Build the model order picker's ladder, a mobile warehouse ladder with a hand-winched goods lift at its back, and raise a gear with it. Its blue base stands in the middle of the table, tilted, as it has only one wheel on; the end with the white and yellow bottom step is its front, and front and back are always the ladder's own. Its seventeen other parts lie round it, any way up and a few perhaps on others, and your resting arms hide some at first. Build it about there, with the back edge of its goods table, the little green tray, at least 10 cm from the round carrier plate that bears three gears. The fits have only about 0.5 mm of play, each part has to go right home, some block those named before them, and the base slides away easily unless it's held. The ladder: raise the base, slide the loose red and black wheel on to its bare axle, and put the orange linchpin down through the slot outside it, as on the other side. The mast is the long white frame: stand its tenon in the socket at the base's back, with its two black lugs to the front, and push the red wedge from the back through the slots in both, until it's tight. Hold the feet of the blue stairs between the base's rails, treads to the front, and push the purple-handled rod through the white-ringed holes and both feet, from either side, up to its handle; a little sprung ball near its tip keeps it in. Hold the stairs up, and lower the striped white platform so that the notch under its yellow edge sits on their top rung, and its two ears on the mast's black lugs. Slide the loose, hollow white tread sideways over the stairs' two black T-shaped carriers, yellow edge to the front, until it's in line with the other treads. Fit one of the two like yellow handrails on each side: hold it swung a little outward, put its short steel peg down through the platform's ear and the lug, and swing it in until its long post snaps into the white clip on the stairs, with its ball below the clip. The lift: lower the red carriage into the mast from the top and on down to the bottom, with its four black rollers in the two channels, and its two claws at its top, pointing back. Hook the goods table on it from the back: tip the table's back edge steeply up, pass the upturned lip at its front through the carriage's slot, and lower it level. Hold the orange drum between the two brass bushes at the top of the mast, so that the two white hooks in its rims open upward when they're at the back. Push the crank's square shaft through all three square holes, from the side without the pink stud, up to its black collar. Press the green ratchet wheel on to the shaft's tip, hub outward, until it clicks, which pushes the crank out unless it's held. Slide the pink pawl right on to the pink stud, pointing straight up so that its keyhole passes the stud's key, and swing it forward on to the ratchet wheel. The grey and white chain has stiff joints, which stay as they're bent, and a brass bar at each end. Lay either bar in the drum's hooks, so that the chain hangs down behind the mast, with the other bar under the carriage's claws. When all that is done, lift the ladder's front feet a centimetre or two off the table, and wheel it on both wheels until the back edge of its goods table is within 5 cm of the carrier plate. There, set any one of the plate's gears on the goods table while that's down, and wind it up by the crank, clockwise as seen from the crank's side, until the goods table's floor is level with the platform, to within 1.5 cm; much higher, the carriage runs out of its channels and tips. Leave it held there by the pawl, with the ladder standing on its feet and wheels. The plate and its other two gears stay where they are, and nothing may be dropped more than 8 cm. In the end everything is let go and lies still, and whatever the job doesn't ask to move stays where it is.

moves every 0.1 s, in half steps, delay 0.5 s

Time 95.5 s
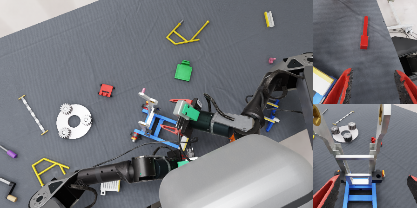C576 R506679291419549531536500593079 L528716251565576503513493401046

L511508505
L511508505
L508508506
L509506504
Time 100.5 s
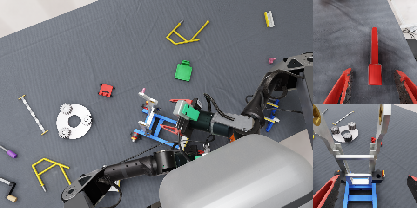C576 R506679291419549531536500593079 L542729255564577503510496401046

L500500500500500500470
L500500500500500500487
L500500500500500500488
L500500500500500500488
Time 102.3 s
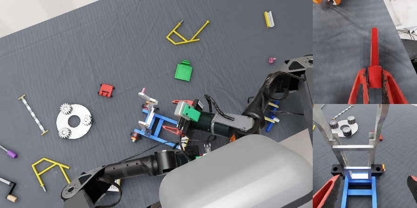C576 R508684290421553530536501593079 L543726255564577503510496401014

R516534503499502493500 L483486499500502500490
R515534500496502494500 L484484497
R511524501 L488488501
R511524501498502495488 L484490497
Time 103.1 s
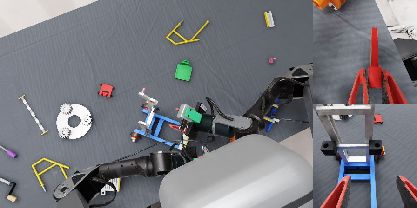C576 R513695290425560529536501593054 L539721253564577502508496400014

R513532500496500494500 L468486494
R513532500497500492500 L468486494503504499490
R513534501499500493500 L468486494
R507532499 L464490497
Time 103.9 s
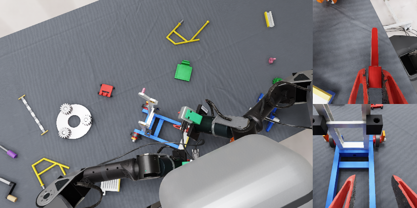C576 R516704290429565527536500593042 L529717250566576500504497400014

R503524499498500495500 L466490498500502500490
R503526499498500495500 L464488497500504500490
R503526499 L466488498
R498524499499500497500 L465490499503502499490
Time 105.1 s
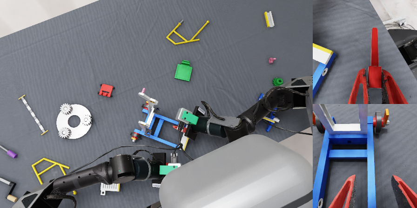C576 R516716291433569526536500593042 L512713246566575495497497400014

R499508497 L476496504
R499506497 L472494503502502501490
R501506498 L465494504
R501504498 L462494507500500500490
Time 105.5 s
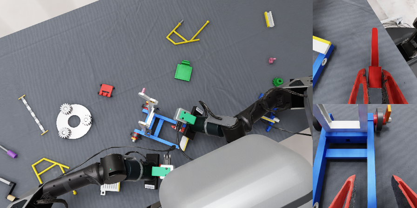C576 R515718291433570526536500593042 L507712246567574494494497400014

R501504498 L463494505501502498490
R501504498 L463494505
L463494505502500501490
L464494506
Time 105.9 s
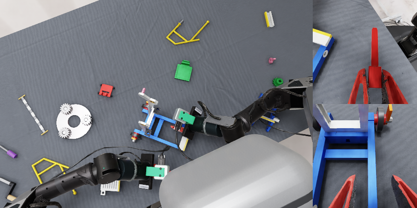C576 R515719291433570526536500593042 L502712245566574493493497400014

L464494508500500500490
L465494508500502500490
L463496509
L464496508499502502490
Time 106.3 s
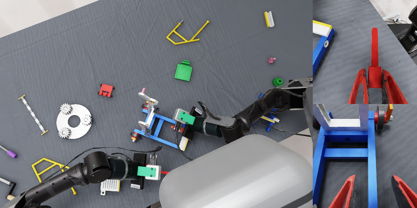C576 R515719291434570526536500593042 L496711245567574492490498401014

L464496506
L465496508502502501490
L464496506
L464496508500500500490
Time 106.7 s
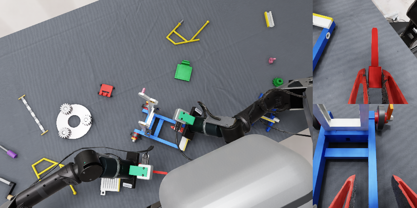C576 R515719291433570526536500593042 L490710246567573490488498401014

L475496506
L476496509499500502490
L473496507500502500490
L466496511502502501490
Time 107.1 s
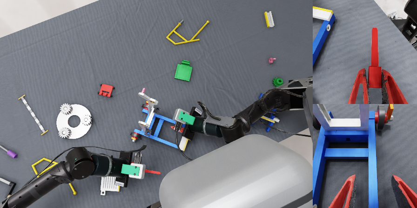C576 R515719291433570526536500593042 L484710247567573489486498401014

L464496512
L466496513500502500490
L466496511
L468496512500502500490
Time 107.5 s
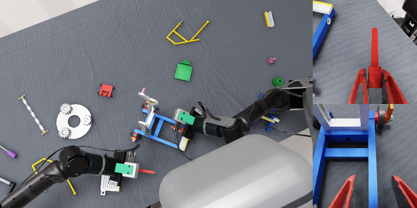C576 R515719291434570526536500593042 L480710247567573487484498401014

L466496511
L467496515502502501490
L468498516
L470498517500502500490
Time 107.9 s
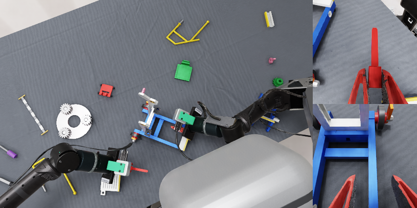C576 R515719291433570526536500593042 L474710249567573486482498402014

L470498517
L472498518500502500490
L472496518503504499490
L474496519
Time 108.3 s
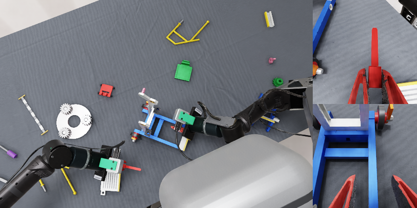C576 R515719291433570526536500593042 L468711251567573485480498402014

L472496518500502500490
L476498520
L478500525501504498490
L479500526
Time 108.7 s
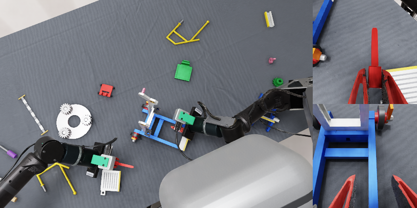C576 R515719291433570526536500593042 L462711253567572483478498403014

L479500526500502500490
L480498524500504500490
L479498526
L481498527503504499490
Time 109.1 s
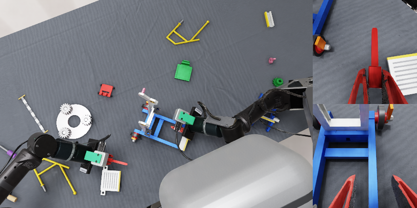C576 R515719291433570526536500593042 L456712256567572482475498403014

L483498523
L487500525
L488502530501502498490
L489502533501504498490
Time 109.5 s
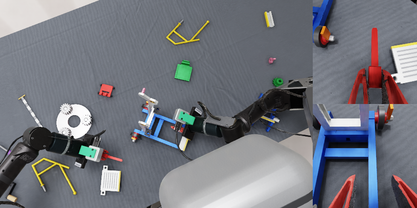C576 R515719291433570526536500593042 L452713260567572480473498404014

L491502533
L491500533501504498490
L490500531
L493500530502504501490
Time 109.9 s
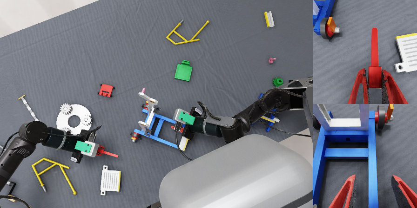C576 R515719291433570526536500593042 L448714263567572479472499404014

L497500530
L500502533
L499504535501502498490
L502504534
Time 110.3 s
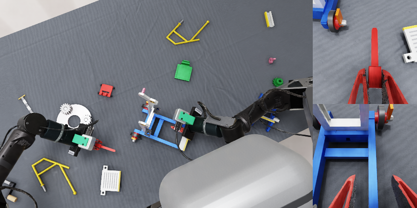C576 R515719291433570526536500593042 L445716269567571478470499405014

L504504535501504498490
L506504536
L507500527
L513500526
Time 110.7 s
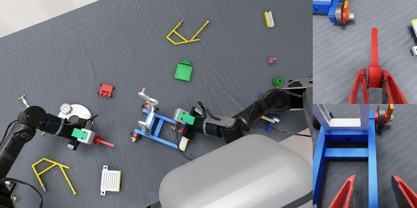C576 R515719291433570526536500593042 L444717274566571477468499405014

L512502527
L514504531501504498490
L516504532
L520506533
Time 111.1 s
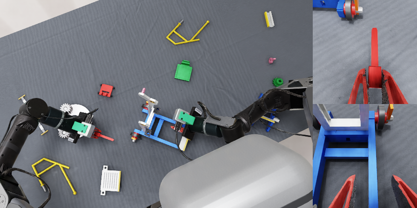C576 R515719291433570526536500593042 L444719279566571476467499406014

L521506532
L517504521
L519502520
L519504520
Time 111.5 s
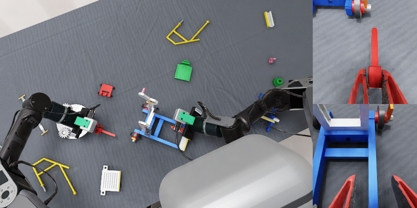C576 R515719291433570526536500593042 L445721283566571475466499406014

L525506522
L529506522
L529506522500504500490
L528508521
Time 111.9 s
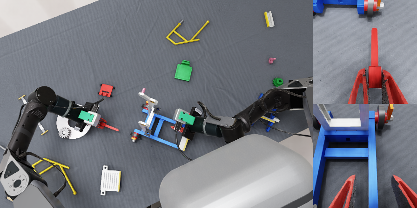C576 R515719291433570526536500593042 L448722288566571475465500406014

L523506517
L527504512
L528504511
L531506510
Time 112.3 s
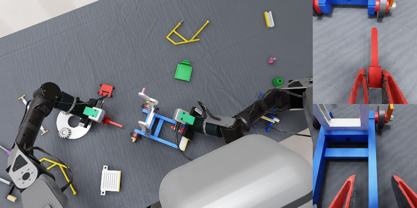C576 R515719291433570526536500593042 L451723292566571475465500406014

L531506510
L529504509
L526504510
L524502509
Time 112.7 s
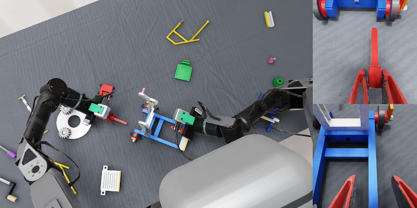C576 R515719291433570526536500593042 L456724295566571475464500407014

L519502507
L516502503
L515502500
L518500499
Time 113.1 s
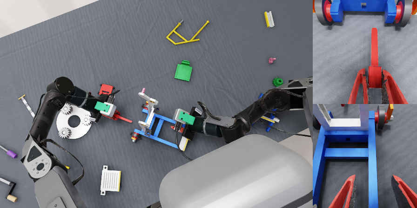C576 R515719291433570526536500593042 L460726296566571474464500407014

L514500498
L512500499
L512500499
L509500500
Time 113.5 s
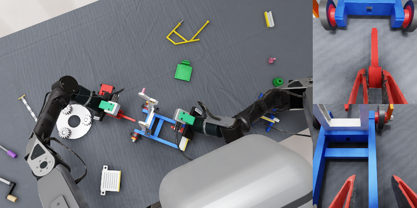C576 R515719291433570526536500593042 L463726297566571474464500407014

L509500500
L507500499
L507500499
L505500498
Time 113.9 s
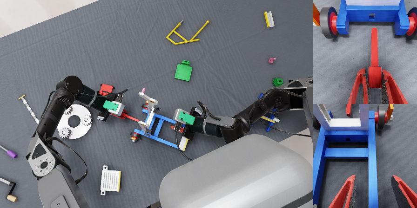C576 R515719291433570526536500593042 L467726297566571474463500407014

L504500500
L504500500
L504500500
L507498499
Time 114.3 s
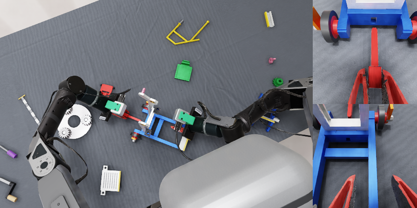C576 R515719291433570526536500593042 L468726297566571474463500407014

L507498499
L505500498
L503500499
L503500499
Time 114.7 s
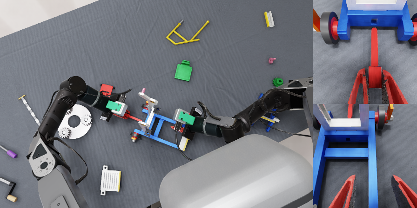C576 R515719291433570526536500593042 L469726297566571474463500407014

L504500500
L504500500
hold
hold
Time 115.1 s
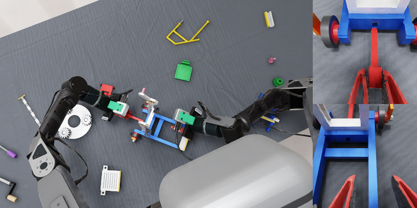C576 R515719291433570526536500593042 L470726297566571474463500407014

hold
hold
hold
hold
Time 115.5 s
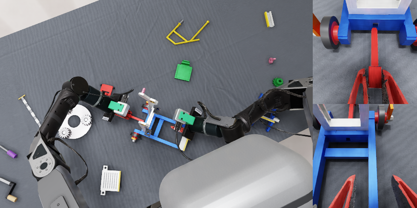C576 R515719291433570526536500593042 L471726297566571474463500407014

R495506502498500499481
R488512503498500499481
R484514506500500500490
R485512504
R488512503
R489512504
R490510502
R494506504
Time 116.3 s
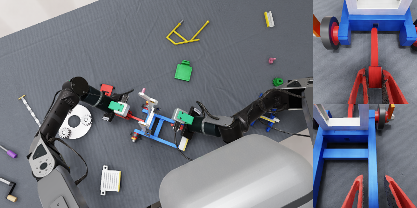C576 R513721292434570525536500593024 L471726297566571474463500407014

R493506501
R495508502
R493508501
R493506501
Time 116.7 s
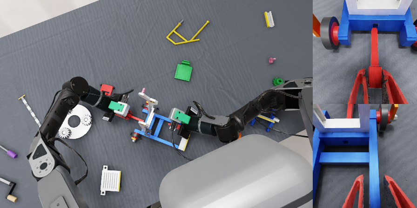C576 R511723292434570525536500593024 L471726297566571474463500407014

R493506501
R495504502
R495506502
R495506502
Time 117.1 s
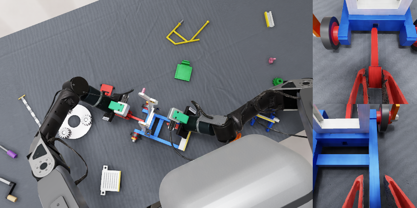C576 R510725293434570525536500593024 L471726297566571474463500407014

R495504502
R495504502
R495506502
R495506502
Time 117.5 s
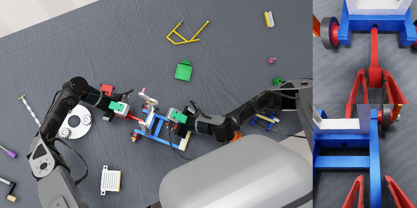C576 R509725293434570525536500593024 L471726297566571474463500407014

R495506502
R495504502
R495504502
R497502501501500498476
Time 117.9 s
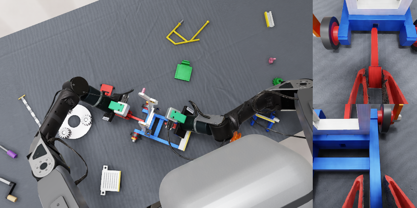C576 R508726293434570525536500593024 L471726297566571474463500407014

R500502500501500498476
R498500499500500500489
R498500499500500500488
R500500500500500500488
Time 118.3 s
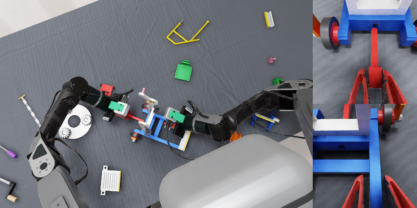C576 R508727294434570525536500593024 L471726297566571474463500407014

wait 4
L501500498
L499500497
L497500497
L497500497
hold
hold
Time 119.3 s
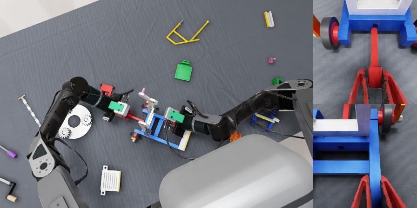C576 R507727294434570526536500593012 L471726297566571474463500407014

hold
hold
L503500499
L505500498
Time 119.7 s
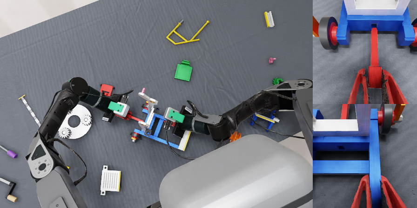C576 R507727294434570526536500593012 L471726296566571474463500407014

L506500496
L506500496
L503502497
L503502497498498499490
L503502497
L506500496
